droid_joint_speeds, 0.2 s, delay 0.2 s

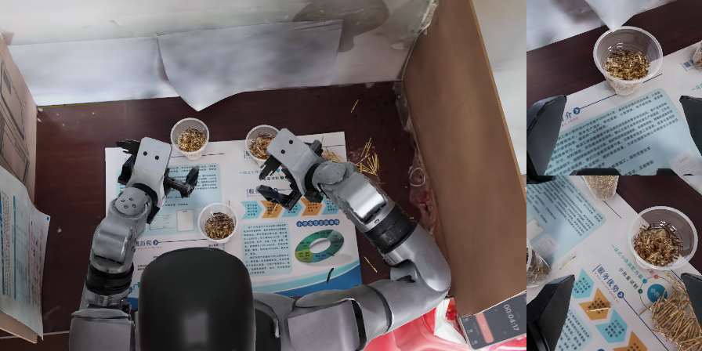R joints -31 -53 18 -24 51 65 16, 286 -101 93, 43 52 -74, 77 -64 -1, 80. L joints -22 13 -8 -34 -13 81 -5, 314 71 84, 72 -34 -61, -43 -90 -1, 81. Camera -95 -55 1179, 32 -2 -95, -6 -100 0

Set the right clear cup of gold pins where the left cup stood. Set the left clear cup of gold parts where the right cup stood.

[-0.01, 0.02, -0.02, 0.14, -0.03, -0.05, 0.01, 0.00, -0.15, -0.02, -0.01, 0.12, 0.00, 0.09, -0.01, 0.00]
